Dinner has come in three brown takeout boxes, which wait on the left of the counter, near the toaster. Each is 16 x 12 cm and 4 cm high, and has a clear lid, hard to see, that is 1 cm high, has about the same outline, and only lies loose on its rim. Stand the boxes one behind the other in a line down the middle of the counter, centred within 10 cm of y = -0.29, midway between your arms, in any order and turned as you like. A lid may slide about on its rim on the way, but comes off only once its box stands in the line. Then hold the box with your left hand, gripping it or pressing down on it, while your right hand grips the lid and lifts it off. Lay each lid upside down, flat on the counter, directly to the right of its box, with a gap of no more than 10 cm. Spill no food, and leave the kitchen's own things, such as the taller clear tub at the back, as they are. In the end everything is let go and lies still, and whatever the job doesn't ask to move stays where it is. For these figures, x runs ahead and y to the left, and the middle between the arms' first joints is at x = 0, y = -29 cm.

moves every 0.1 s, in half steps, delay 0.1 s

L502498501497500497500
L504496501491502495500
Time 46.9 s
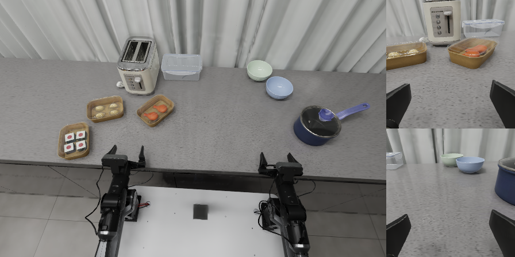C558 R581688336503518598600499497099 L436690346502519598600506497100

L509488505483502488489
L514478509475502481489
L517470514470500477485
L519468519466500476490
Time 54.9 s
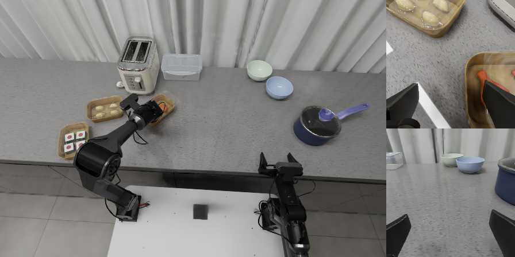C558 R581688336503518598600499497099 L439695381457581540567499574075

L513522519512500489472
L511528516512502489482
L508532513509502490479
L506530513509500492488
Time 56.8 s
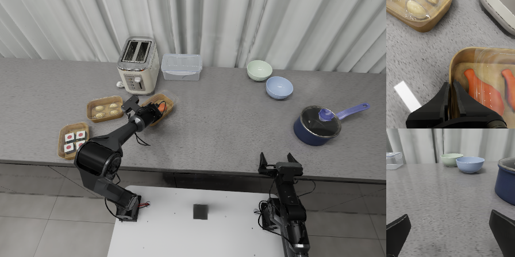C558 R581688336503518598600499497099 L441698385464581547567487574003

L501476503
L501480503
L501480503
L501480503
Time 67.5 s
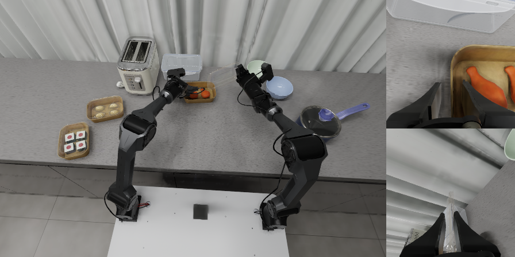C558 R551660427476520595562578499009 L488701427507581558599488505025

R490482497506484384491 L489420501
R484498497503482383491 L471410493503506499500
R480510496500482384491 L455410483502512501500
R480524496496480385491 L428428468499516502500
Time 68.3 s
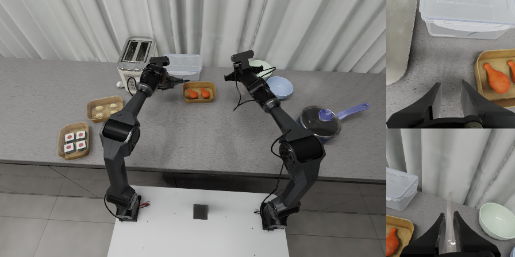C558 R548657426489539591593472523009 L469682420509582556600492496022

R488608498472476386491 L390504445492498499500
R492616498469476389491 L392510446490494497495
R497622495466476392491 L393512448490492497500
R502622494470482412491 L392516450491488495500
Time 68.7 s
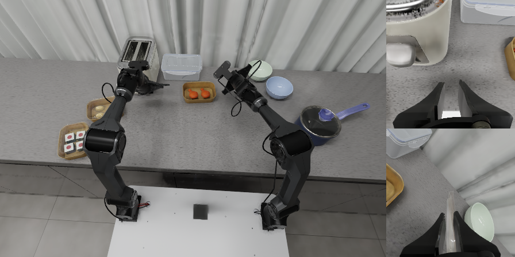C558 R544673426504554584551427545009 L446681410506585552600494498015

R507620492476488431491 L392520450493486496500
R511600493485496457491 L393522448494486494500
R514588490489502475491 L394524451494484492500
R516568489492504487491 L394524452496482492494
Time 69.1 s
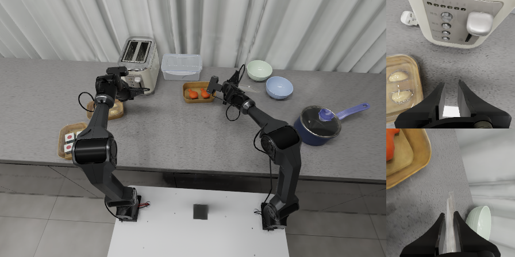C558 R543686427511558581527420554009 L428681402501586551600495505015

R514550488492506491491 L394526452497482491494
R514536488494506492540 L394526452497480491500
R517534487492508491540 L395524455499480489500
R518532483492508491540 L400524457499482489500
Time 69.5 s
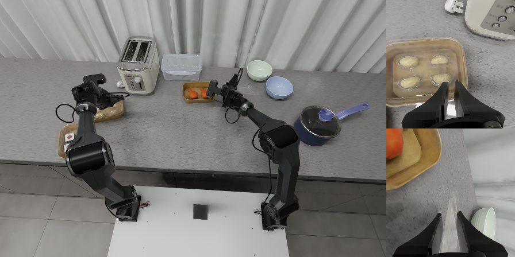C558 R542690427510558581526420554027 L408683392496586550599496516007

R519530481493508489533 L406522461502484488500
R518528477492508491519 L430522471502488488494
R516522476492508491507 L453520483502490488494
R516518470488506492500 L482520496502494488500
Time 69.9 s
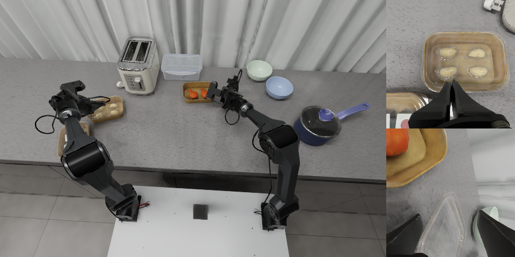C558 R542692425510559580525421555069 L390683384490586551597496525000

R518514464485506493500 L501520504501496485500
R519514454479504493500 L510522509501498485500
R519518447475504494500 L513520511501498485500
R522522446471504493500 L513520513501498485500
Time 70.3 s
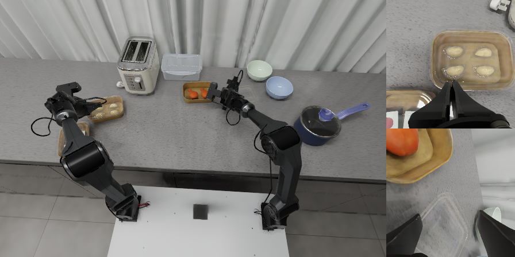C558 R542691423508562578525423559069 L389683384490585551597496525000

R524524445469504492500 L511520512501498485500
R524526451471506493500 L510520509499498489500
R524524459477506493500 L504516506498498493500
R522522471484506492500 L503510503
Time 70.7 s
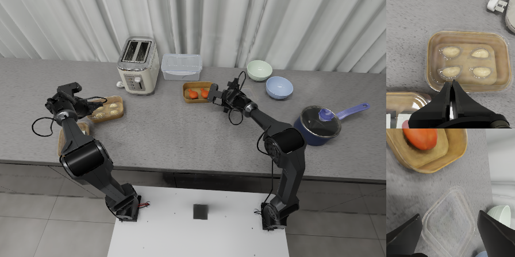C558 R542692417507570571524430567069 L390685385494586551596492526000

R521518480487506494500 L501504503
R520520483489506494500
R520520483490508492500
R520518485492508493500
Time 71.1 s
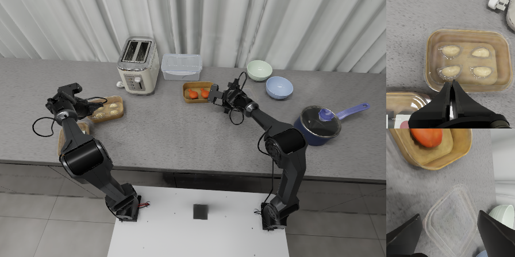C558 R542692415506572569523432569069 L390686385494586551596491526000

R520518485492508493500
R514516488493506496500
R509512490495504496500
R506510494
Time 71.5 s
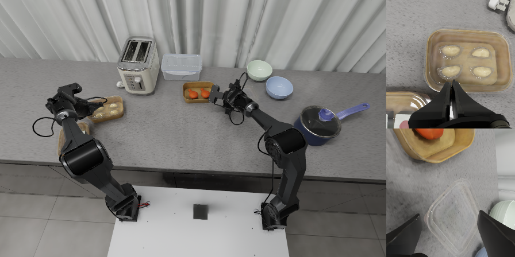C558 R544693414510573567525433570069 L390686385494586551596491526000

R504508495
R501504498
hold
hold
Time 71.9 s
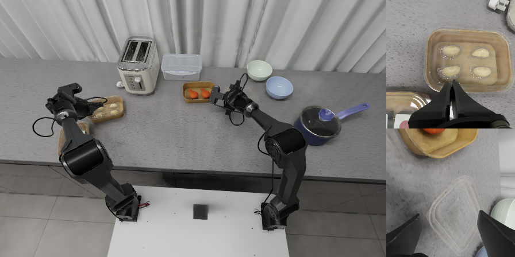C558 R545694414511574566525433570069 L390686385494586551596491526000

hold
L487504506
L477506513499500504500
L452512524498500508500
L432514533498500512500
L421516535497500516500
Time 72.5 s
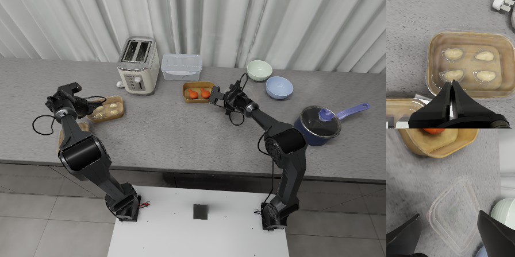C558 R545694414511574566525433570069 L386689389494587549596492526000

L417516536498500518500
L432514526499500516500
L446514518500500513500
L466510508501500511500
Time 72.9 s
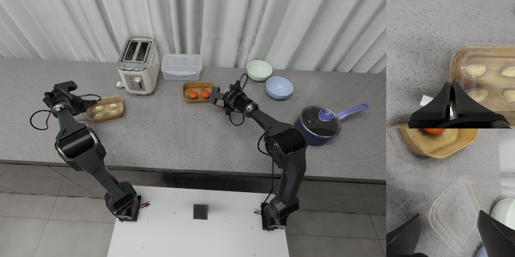C558 R545694414511574566524433571069 L377693394490587548596497527000

L478506503501500509500
L485502499502500507500
L489500494
L490496492
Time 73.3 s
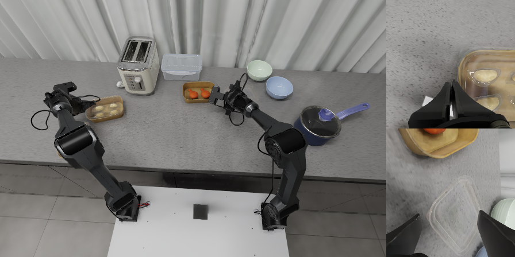C558 R545694414511574566524433571069 L374696395488587548596499527000

L492492493
L493490496
L493490496
L493490496
L493490496
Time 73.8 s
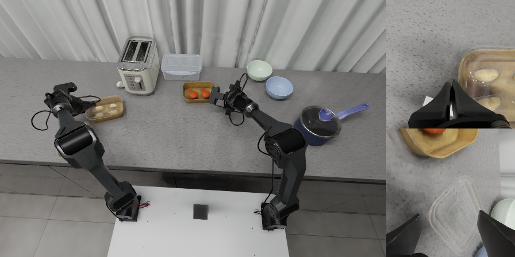C558 R545694414511574566524433571069 L374696395487587548596499527000

L495490496501500504540
L497492497501500503540
L499492497499500502540
L499494497499500502540
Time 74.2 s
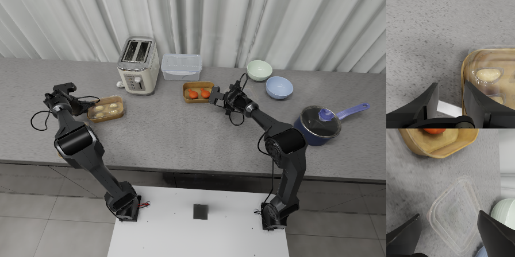C558 R545694414511574566524433571069 L373696394486587548596500527044

L500496500500500500540
L502496501500500500529
L502498501501500498512
hold
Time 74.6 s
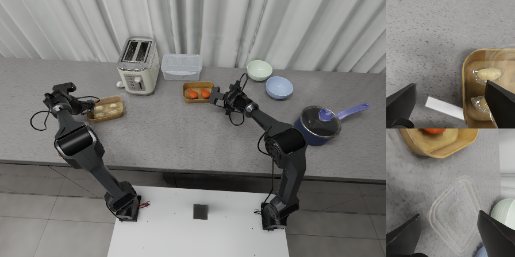C558 R545694414511574566524433571069 L373696394486587548596501527087

hold
hold
hold
L505500504501500496490
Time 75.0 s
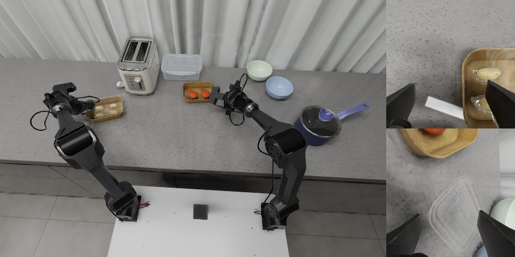C558 R545694414511574566524433571069 L373696394486587548596501527088

L509504505502500494490
L515508507503500490474
L520514509504502487479
L523526507503502484473
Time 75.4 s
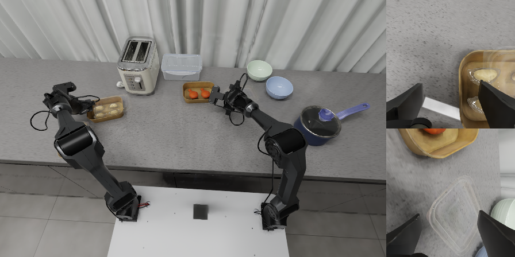C558 R545694414511574566524433571069 L375695395489586550596497527059

L522536505503502484483
L520546504501502484479
L516550503501500485487
L510540503499500489492
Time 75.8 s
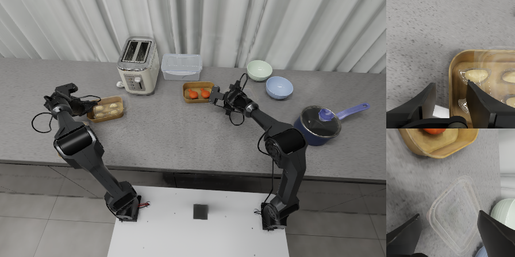C558 R545694414511574566524433571069 L378698396495585552596490526034

L504530501500500494500
L502522501499500496471
L503520499499500496472
L504520499497500495486
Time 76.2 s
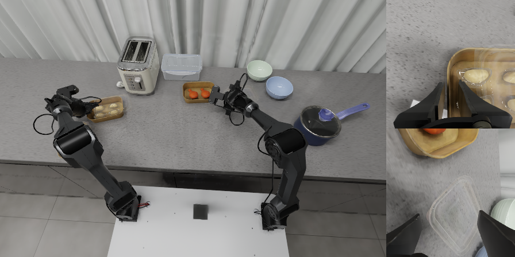C558 R545694414511574566524433571069 L378700396497585553596488526003

L504520499
L504518499
L504518499
L504510499
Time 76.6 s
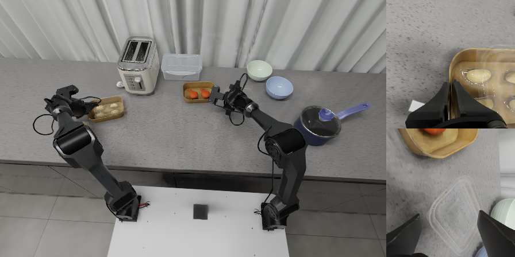C558 R545694414511574566524433571069 L378700396497585553596487526003

L503502497
L503486497
L503472497
L503466497
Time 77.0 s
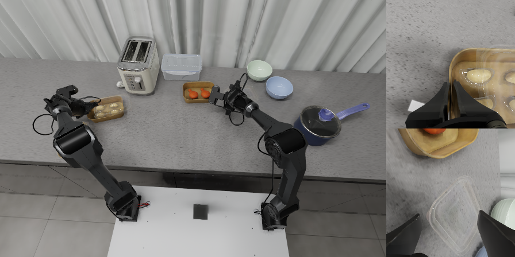C558 R545694414511574566524433571069 L378699396498585552596486526003

L503462499
L500466500
L497472501
L498476499
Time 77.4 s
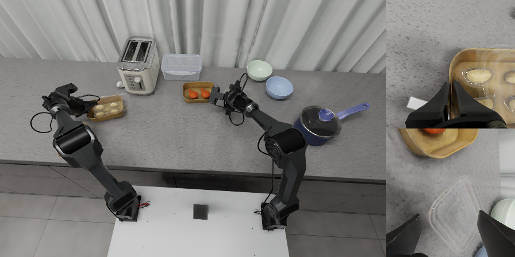C558 R545694414511574566524433571069 L378698396500586551595485526003

L497476501
L499478502
L499478502
L500480500
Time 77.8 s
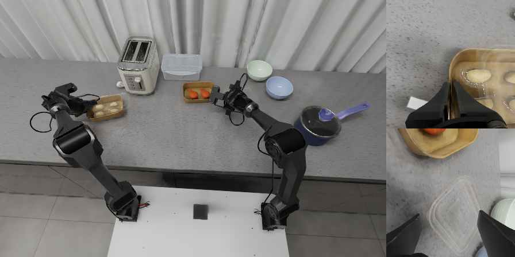C558 R545694414511574566524433571069 L378697396500586551595485526003

L500484500
L500486500
L500490500
L500496500
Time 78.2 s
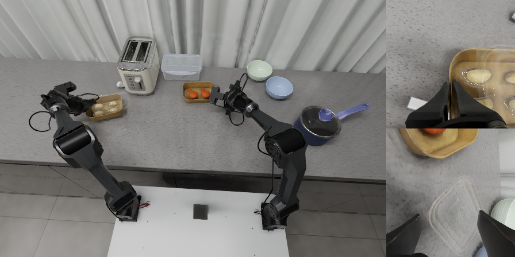C558 R545694414511574566524433571069 L378695396499586551596486526003

hold
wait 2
R499498496502502507500 L510500495
R498494493502506513500 L518500489
R497486484506514532500 L544502476500502500498
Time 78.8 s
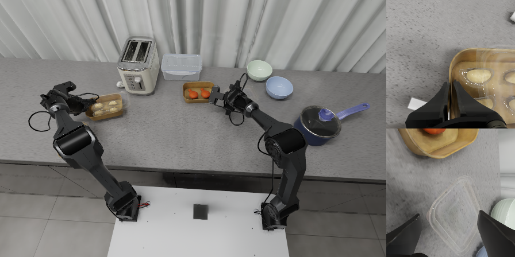C558 R544694414510574566526434570069 L379694395499586551596486526003

R495480477508522547500 L564504471
R495472471510530564505 L590504464500506500498
R495470469513536576505 L604504460500506500498
R494470467511538582506 L610506458500506500498
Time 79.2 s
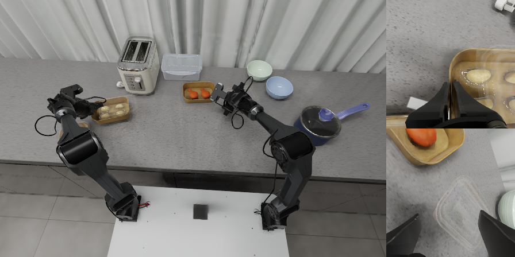C558 R544690409500572569552441561074 L392693389500585552596486523003

R490472465510538585500 L612508459499506497498
R488474465507538587505 L613510463499506497498
R488476465506538590500 L614512466498506499498
R488478465504538590500 L613514470498506499498
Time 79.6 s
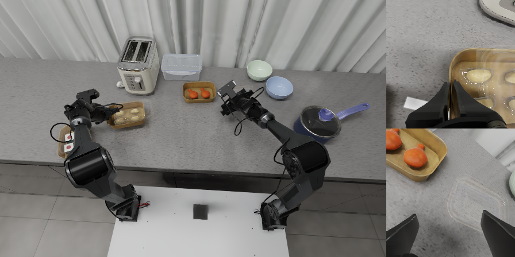C558 R543685402486566574584469544080 L412691382502585553597486519003

R488480467504538592500 L612514472
R488482467502536591505 L612516478496504499498
R487484468501536593505 L613516482496504501498
R489486469499536594506 L611518488496504501498
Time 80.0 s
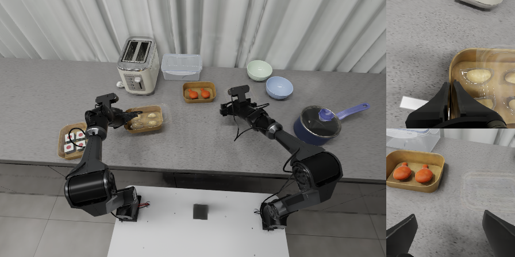C558 R542683396476559577596504527083 L429690377505585553598485516003

R491486470497534594500 L612518492497504501498
R491486470494532595505 L611518501499504504498
R487488468494530595500 L613516508499506504498
R487492468493528592500 L612516518501506504498
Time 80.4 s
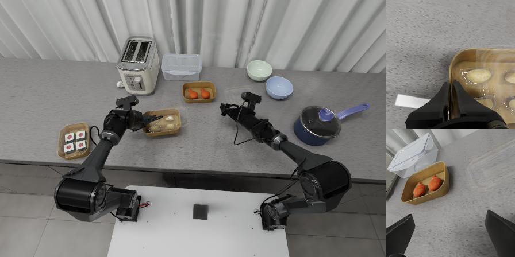C558 R541683388466547581584555503090 L451690373507586551598484513003

R487494468493528592500 L615518529500506506498
R487496468490526594506 L615522542500506506498
R489496469490526594506 L613524552500508506498
R490496472492522584505 L601528565499508508498
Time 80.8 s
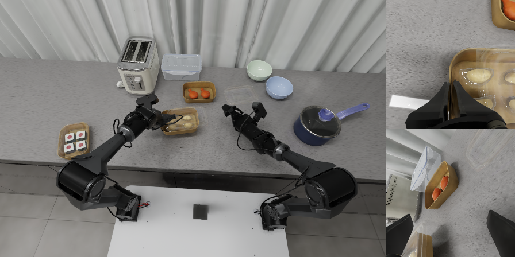C558 R539684381460537584549586486096 L471691377510585551598482512003

R495496477492520575500 L593530575501510509498
R499494485496516558500 L572536576503510511498
R501494492498512544500 L555540571503510511498
R501494498502508526500 L534540555503508509498
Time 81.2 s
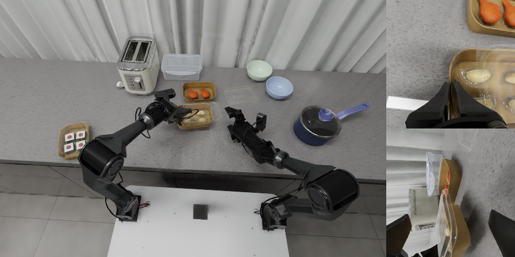C558 R538684377458529586517596476098 L484694387510586549598483510003

R503494505504506514500 L522538541506508508498
R504496508506504508500 L512530527506508508498
R504496508506504506500 L506524521506506508498
R504496508506504506500 L503518516506506508498
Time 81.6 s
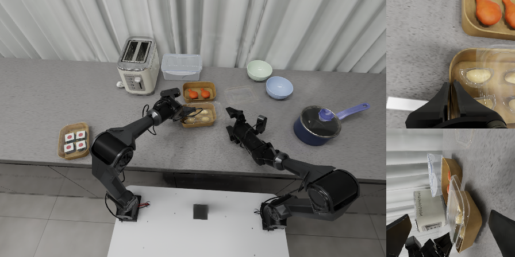C558 R538684377457528586513596475098 L486698390510586549598483509003

R504496508507504504500 L501514515506506508498
R503498505506502502500 L502514513506506508498
R501502504 L501514511504508508498
R499504502 L501514511504508508498
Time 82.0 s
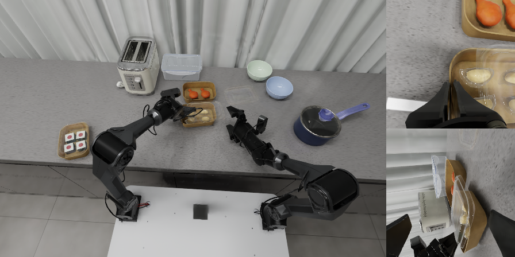C558 R538683377458524587510597478098 L486698390510586550598483509003

R499504502 L501514511504508508498
L499512508504506508498
L499508504503504505498
L499504502
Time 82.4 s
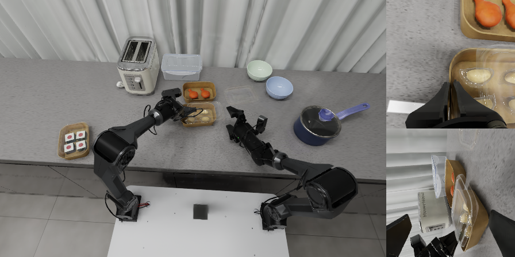C558 R538684377458524587511597478098 L486700392510585551599485507003

L500504500
L501504498
L501504498
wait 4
R496504507
R489510515 L498504499
R480514529 L498504499
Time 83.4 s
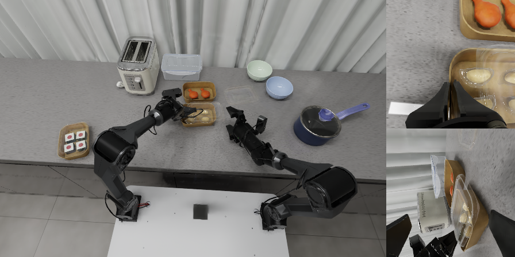C558 R538685378458525587511597477098 L486700392509585551599485506003

R470510541 L501506498
R469498549 L499506497
R471492551 L499506497
R473486550 L499504497
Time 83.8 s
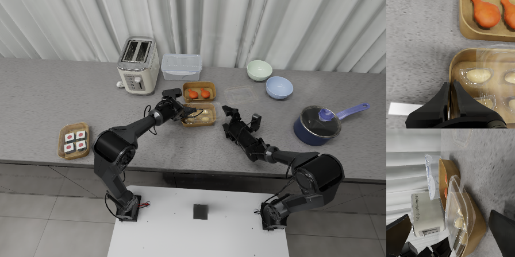C558 R534689383458527587512596476098 L486700392510585552599485506003

R475484551 L499504497
R480484542 L499504497
R485484533 L499504497
R491484520504502501460 L499504497
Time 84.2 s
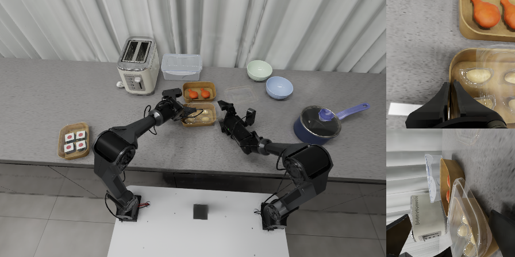C558 R530690391458526587512596477098 L486700392510585552599485506003

R494482511504502501460 L499504497
R498482506503500503460 L499504497
R497480503503500503460 L499504497
R497480503503500503460 L498504499
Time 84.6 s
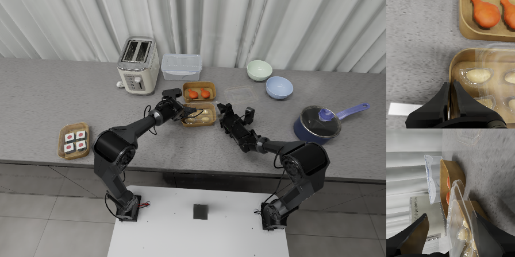C558 R530690392459526587512596477036 L486700392510585552599485506003

R497480503503500503464 L498504499
R497482501503500503480 L499504497
R499492497500500500491
R502508494497498497493
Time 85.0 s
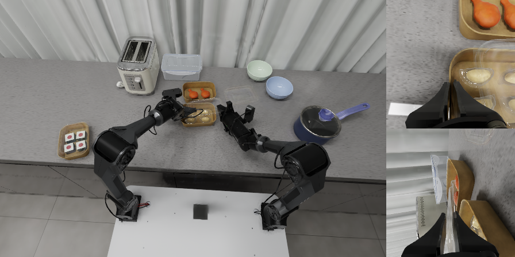C558 R529687393459523588509597479007 L486700392510585552599485506003

R502508494497498497493
R501508496497500497493
R508504496501500496493
R515500494508502496493
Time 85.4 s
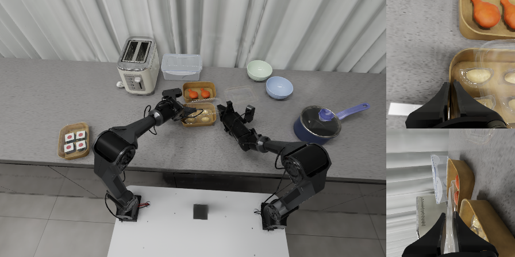C558 R529686393459523588509597479007 L486700392510585552599485506003

R530490493515504494493
R544480493521506492494
R559474494519510494494
R565472494515512492494
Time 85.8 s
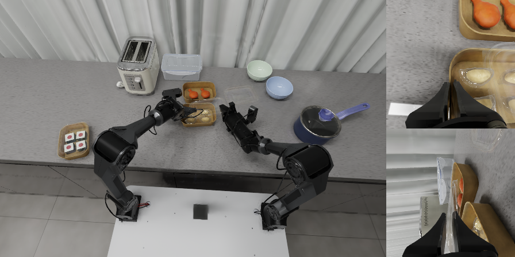C558 R533684392460518590511598486006 L487700392510585552599485506003

R565468494510514495494
R558462496509514497494
R542464499506510500494
R532460500505508504494
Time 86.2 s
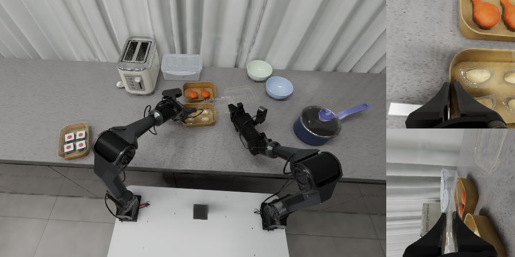C558 R542681391466516593516598489006 L487700392510585552599485506003

R527462502504508506494
R522460503504506506494
R522462505504506506494
R519462506504506506494
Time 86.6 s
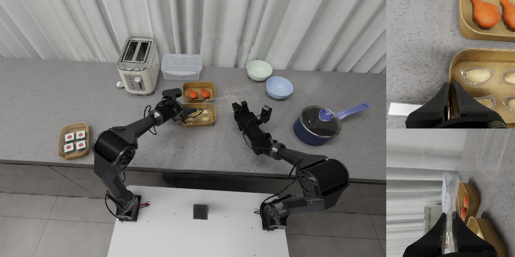C558 R546678389469518593516598487006 L487700392510585552599485506003

R512466508506506506494
R510464509506504506494
R511462510506504506495
R514460509506506508495
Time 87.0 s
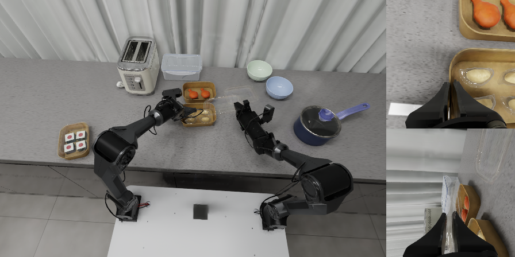C558 R547676389470519593516598486006 L487700392510585552599485506003

R511462510508504509495
R508468509508504507495
R507472511508504507495
R505474510508502507495
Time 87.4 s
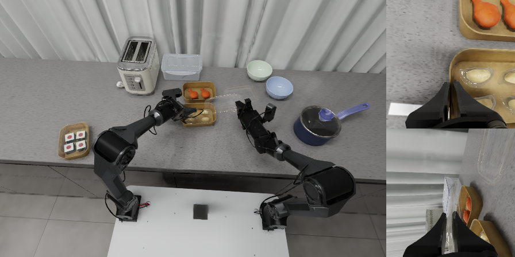C558 R548674389470519594516598485006 L487700392510585552599485506003

R505474510508502507495
R505474510508504507495
R503478509506502506495
R502484507505502504495
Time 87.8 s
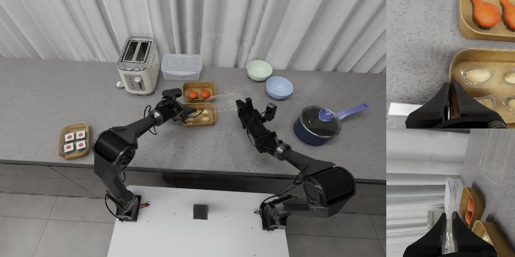C558 R548673390471517594514598486006 L487700392510585552599485506003

R501490503
hold
hold
hold
